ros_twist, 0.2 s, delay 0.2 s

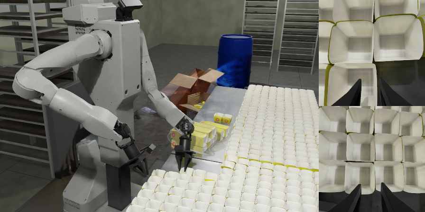R 500 -433 117, 57 3 -82, 19 -98 9, 25. L 576 -217 51, 18 -55 -81, -98 -18 -9, 23. Base. Camera 1169 -1452 880, -48 81 -34, 86 51 0

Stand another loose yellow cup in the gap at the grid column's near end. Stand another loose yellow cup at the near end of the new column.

right_twist: {linear: {x: 0.000, y: 0.000, z: 0.000}, angular: {x: 0.00, y: 0.00, z: 0.00}}
right_gripper: {position: 0.027}
left_twist: {linear: {x: -0.017, y: 0.017, z: 0.115}, angular: {x: -0.02, y: 0.02, z: 0.03}}
left_gripper: {position: 0.027}
cmd_vel: {linear: {x: 0.000, y: 0.000}, angular: {z: 0.00}}
